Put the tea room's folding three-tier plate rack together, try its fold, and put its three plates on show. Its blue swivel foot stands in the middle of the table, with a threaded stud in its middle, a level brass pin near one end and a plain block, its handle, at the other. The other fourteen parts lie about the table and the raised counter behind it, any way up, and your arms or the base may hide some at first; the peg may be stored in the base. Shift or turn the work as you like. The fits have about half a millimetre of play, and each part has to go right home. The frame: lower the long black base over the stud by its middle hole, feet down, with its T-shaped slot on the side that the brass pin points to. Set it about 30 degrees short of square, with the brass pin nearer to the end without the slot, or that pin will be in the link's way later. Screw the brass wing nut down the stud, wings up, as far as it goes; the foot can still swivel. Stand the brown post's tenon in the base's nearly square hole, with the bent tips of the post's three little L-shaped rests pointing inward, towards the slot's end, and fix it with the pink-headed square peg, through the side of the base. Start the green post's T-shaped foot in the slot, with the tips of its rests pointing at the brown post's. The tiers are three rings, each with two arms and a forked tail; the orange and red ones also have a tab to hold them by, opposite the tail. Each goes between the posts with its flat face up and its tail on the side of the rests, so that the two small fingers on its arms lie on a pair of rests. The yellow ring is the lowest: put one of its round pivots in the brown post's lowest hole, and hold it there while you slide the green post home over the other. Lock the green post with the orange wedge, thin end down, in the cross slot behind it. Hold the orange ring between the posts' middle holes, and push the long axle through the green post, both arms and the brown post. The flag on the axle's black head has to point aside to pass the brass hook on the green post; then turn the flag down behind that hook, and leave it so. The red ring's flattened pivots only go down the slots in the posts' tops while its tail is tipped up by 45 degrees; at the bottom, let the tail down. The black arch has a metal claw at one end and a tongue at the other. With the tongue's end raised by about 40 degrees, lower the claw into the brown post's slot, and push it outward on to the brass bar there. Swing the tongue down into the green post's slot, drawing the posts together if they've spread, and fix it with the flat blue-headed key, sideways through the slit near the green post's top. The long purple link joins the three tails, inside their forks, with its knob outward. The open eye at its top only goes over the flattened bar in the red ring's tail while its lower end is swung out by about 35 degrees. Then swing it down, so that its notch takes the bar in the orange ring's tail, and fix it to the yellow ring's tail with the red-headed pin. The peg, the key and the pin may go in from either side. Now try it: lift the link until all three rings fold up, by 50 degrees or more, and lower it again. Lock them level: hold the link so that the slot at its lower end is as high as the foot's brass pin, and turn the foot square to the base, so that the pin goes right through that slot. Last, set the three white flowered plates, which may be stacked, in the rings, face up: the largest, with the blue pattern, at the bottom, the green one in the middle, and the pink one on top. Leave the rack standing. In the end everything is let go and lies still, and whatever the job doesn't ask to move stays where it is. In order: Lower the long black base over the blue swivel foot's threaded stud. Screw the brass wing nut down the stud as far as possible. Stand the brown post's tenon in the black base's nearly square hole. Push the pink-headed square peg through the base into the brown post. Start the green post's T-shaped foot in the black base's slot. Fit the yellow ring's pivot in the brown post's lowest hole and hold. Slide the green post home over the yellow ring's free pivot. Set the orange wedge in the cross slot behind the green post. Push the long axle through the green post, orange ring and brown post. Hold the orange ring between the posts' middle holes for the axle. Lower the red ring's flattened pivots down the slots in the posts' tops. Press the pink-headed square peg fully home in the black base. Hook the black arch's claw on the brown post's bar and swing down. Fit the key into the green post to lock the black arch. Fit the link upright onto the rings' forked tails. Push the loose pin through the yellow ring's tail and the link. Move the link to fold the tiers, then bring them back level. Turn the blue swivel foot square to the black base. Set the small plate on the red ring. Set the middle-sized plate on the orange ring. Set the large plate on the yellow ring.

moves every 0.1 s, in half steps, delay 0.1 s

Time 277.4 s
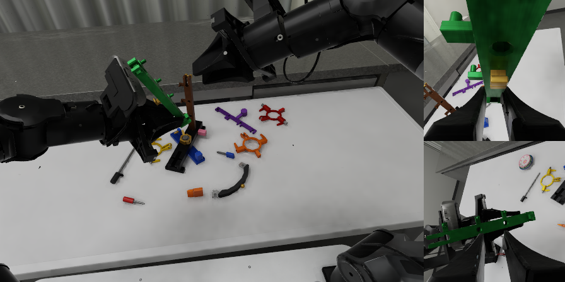C544 R496559346417552518555576536018 L484584351576536554546529416018

R521574509482508486500 L484552514489482506490
R515576510482506486500 L481552512491482507490
R514582514480506486500 L479556513491480509490
R514596518478508485500 L476566513487476510490
R510578513482506488500 L479550511493482509490
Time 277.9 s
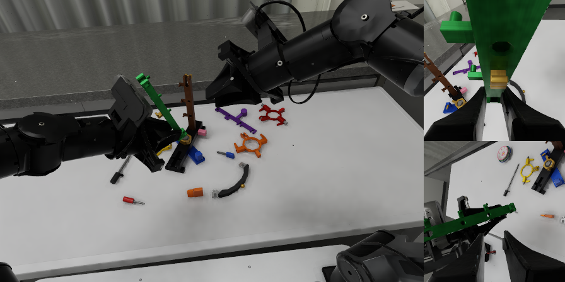C544 R500574349423561518563574523018 L481596353565544561560518422018

R504584514482504488500 L479548511493484509490
R500594514480502486500 L477552511493482511490
R496608517476502485500 L473562512491478511490
R497584506480500486500 L477546509495484511490
R494584503482498488500 L479546511495486511490
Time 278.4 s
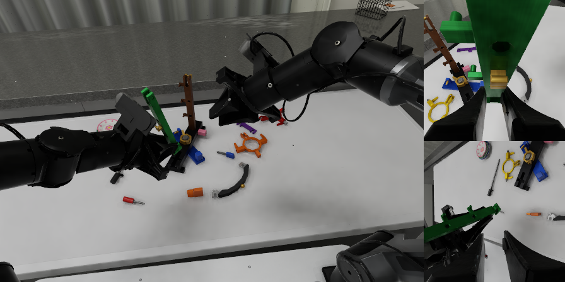C544 R501588354427567517569572512018 L477606355555552566571512431018

R490590499482498488500 L479548513493484509490
R488606500480498484500 L476558513491480509490
R491582493482496488500 L479542511497488510490
R491582489484494488500 L481540511499488510490
R488588487484494488500 L484544514497488510490
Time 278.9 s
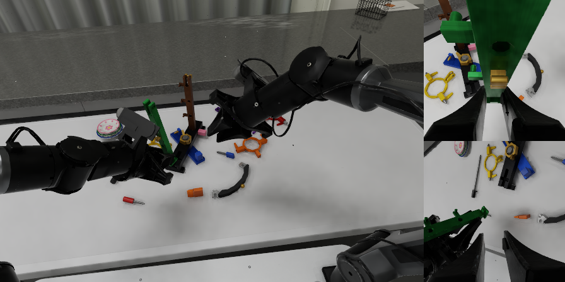C544 R499600357432572515573568506018 L475615356546559566580504440018

R486602486484494484500 L480552517493484511490
R492580483484494488500 L484536514499490510490
R493580479486492486500 L482534516501488510490
R491586475486492486500 L480538519499484508490
R490600471486492482500 L478548519497482508490
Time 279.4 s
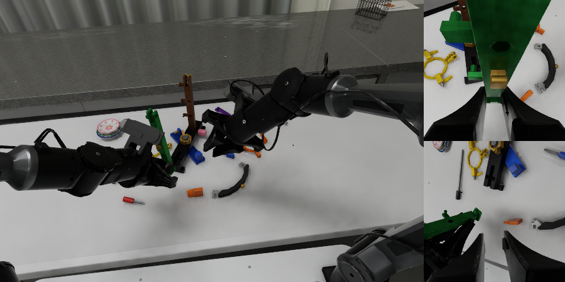C544 R496616359437577512578563503018 L472626358536567565588498453018

R496578470488492485500 L484530516501490510490
R498576468490490485500 L484526518503490510490
R500574466490488485500 L483524522505490509490
R499576464490488483500 L483524524505488507490
R501570462488488485500 L485518524507490507490
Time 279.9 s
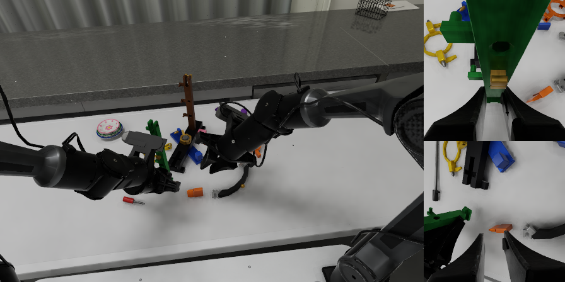C544 R494630358444582510583556502018 L469637359526573563594495467018

R503558463490490487500 L487508526509494507490
R506542465491490489500 L494496531513498506490
R508526465491490493500 L498488534515504508490
R508518467491490495500 L499482536515506508490
R510516466491488495500 L497480537515508508490
